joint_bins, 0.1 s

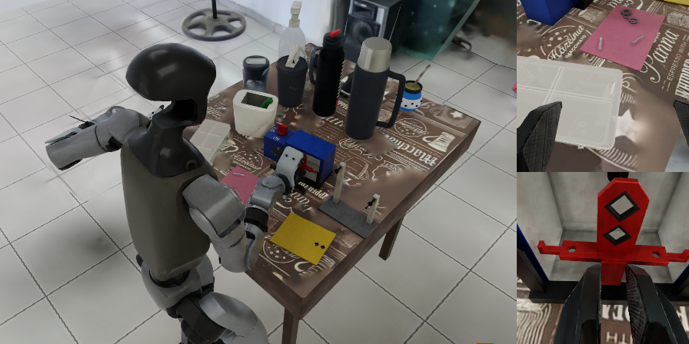R joints -22 1 27 0 13 29 -20, 356 13 34, 89 27 -36, 28 -96 -1, 14. L joints 47 40 38 -16 -35 -7 -72, 118 233 82, 58 -67 -47, -75 -66 2, 79. Camera -240 -574 864, 43 56 -71, 79 -61 0

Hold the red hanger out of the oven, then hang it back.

133 126 130 122 128 129 127 0 128 128 128 128 128 128 128 249
